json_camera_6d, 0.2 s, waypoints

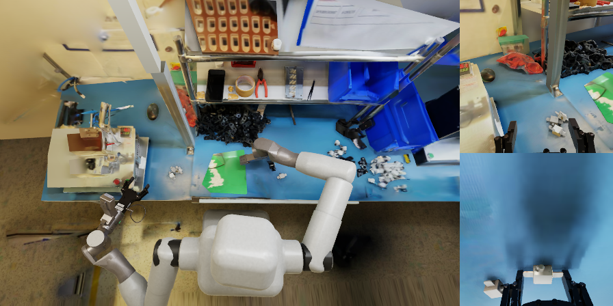R 228 52 1233, 35 28 89, -5 -95 32, 53. L -391 131 1018, 41 -75 53, 91 38 -16, 70. Camera 1203, -1 -32 -95
{"right": {"position": [0.228, 0.052, 1.233], "rotation": [-0.935, 0.157, 0.317, -0.052, -0.948, 0.315], "gripper": 0.053}, "left": {"position": [-0.391, 0.131, 1.018], "rotation": [0.084, -0.543, -0.836, 0.910, 0.384, -0.158], "gripper": 0.070}}

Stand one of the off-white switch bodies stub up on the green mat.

{"right": {"position": [0.228, 0.048, 1.222], "rotation": [-0.936, 0.157, 0.315, -0.052, -0.947, 0.316], "gripper": 0.012}, "left": {"position": [-0.391, 0.131, 1.018], "rotation": [0.084, -0.543, -0.836, 0.910, 0.384, -0.158], "gripper": 0.070}}
